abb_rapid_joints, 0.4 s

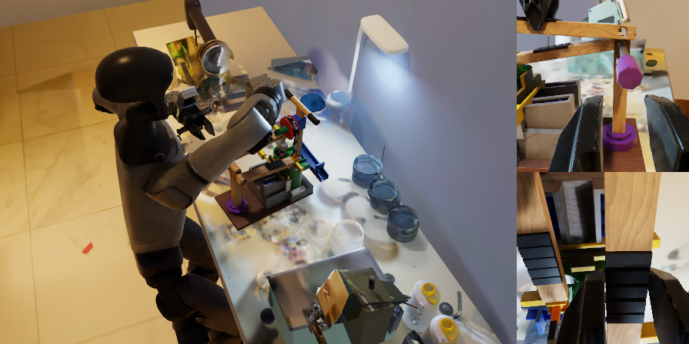R joints -137 -32 112 14 27 -41 57, 247 33 180, 6 12 -99, -20 98 10, 22. L joints 29 64 3 -15 -65 -31 -73, 143 132 143, 22 -97 9, -97 -23 0, 22. Camera -43 -771 1028, 22 63 -75, 94 -33 0
T_ROB_R: MoveAbsJ [-136.7,-32.1,111.8,13.6,26.6,-41.1,57.3], vmax, fine, tool0;
T_ROB_R: g_MoveTo 22.0;
T_ROB_L: MoveAbsJ [29.3,63.7,2.6,-14.6,-64.5,-30.6,-73.3], vmax, fine, tool0;
T_ROB_L: g_MoveTo 21.6;

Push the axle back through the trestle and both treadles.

T_ROB_R: g_MoveTo 0.0;
T_ROB_L: MoveAbsJ [29.6,63.4,2.1,-15.4,-64.1,-30.5,-73.2], vmax, fine, tool0;
T_ROB_L: g_MoveTo 21.8;
